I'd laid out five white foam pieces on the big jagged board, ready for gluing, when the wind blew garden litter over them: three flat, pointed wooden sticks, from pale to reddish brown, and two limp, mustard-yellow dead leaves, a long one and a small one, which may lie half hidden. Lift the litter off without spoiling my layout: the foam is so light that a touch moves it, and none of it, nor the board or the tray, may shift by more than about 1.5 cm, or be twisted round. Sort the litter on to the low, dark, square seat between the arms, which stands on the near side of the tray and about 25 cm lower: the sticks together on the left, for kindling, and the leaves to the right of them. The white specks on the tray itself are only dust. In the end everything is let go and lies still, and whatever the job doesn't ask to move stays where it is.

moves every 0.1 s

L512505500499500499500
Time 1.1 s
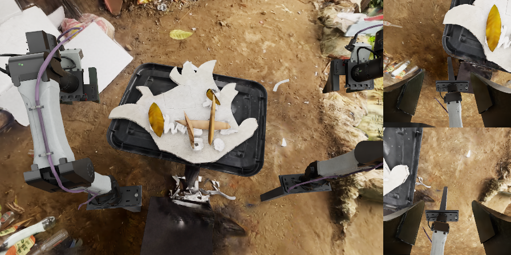C565 R639654364495589545600502506087 L417654346499590544600497507087

L524510500498500499500
L542518501496499498491
L554520501496498497491
L562520500497495497488
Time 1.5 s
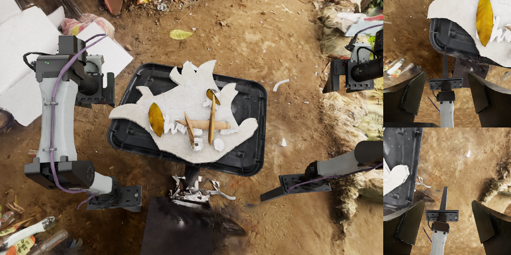C565 R639654364495589545600502506087 L432662346505593536600494501078

L565521500498493497493
L567522501498491496489
L568524503498490496492
L568526505497489496488
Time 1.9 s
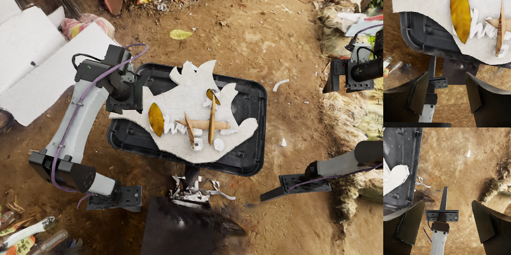C565 R639654364495589545600502506087 L455669345509595531600491500065

L570532508495489496492
L571535508494490496489
L571535507494490496493
L572533507494490495489
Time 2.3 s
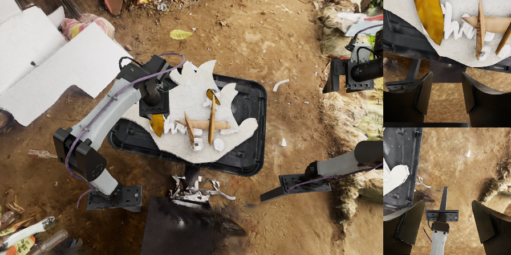C565 R639654364495589545600502506087 L479680345511597523599488504052

L573531507495491495492
L571534509494491496490
L570538508493492496494
L552543506491493499495
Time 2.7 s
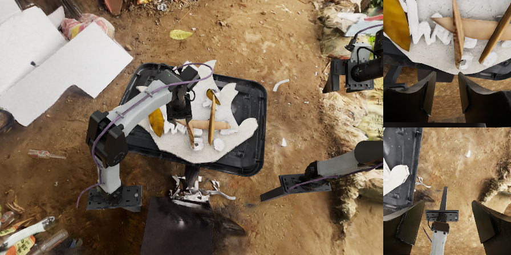C565 R639654364495589545600502506087 L500694347510598516599489509041

L536545503490494502500
L520533501492495503500
L513522500494496502500
L509510499497497500500
